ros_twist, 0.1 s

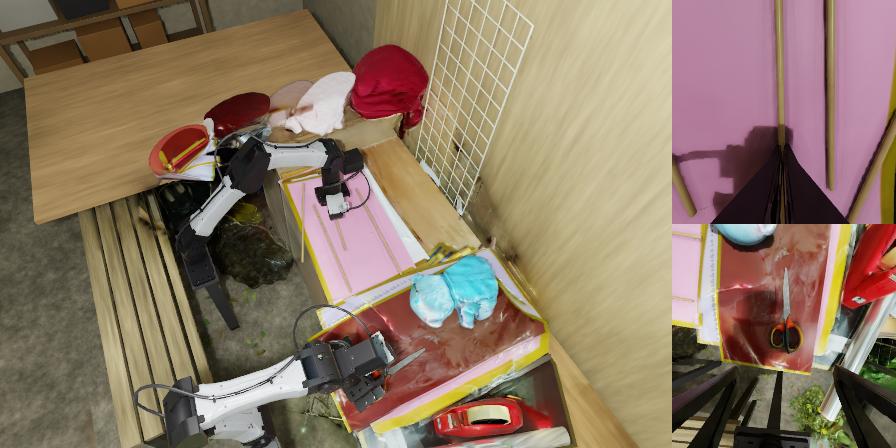R 272 -293 187, 41 5 -91, 11 -99 0, 98. L 454 241 32, -4 -20 -98, -98 18 1, 5. Camera 107 -501 1195, 24 50 -83, 90 -43 0

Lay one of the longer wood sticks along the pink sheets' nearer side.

right_twist: {linear: {x: 0.000, y: 0.000, z: 0.000}, angular: {x: 0.00, y: 0.00, z: 0.00}}
right_gripper: {position: 0.098}
left_twist: {linear: {x: 0.017, y: -0.004, z: 0.109}, angular: {x: -0.03, y: -0.25, z: 0.00}}
left_gripper: {position: 0.000}
